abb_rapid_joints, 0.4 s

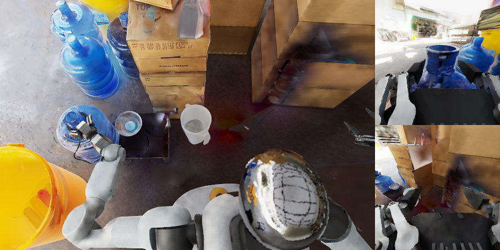R joints -119 54 122 121 64 -36 -57, 299 -443 735, 89 38 -27, 40 -92 3, 92. L joints 50 -28 8 -81 -66 -29 -53, 539 678 427, 71 70 -4, 70 -71 -1, 76. Camera 33 169 1514, 35 -4 -94, -10 -99 0
T_ROB_R: MoveAbsJ [-119.1,53.5,122.3,121.3,63.6,-36.2,-57.5], vmax, fine, tool0;
T_ROB_R: g_MoveTo 92.2;
T_ROB_L: MoveAbsJ [49.6,-27.5,7.7,-80.6,-65.6,-29.3,-52.8], vmax, fine, tool0;
T_ROB_L: g_MoveTo 76.1;

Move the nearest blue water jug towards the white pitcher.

T_ROB_L: MoveAbsJ [47.9,-26.3,10.8,-80.6,-67.2,-30.7,-53.6], vmax, fine, tool0;
T_ROB_L: g_MoveTo 76.2;
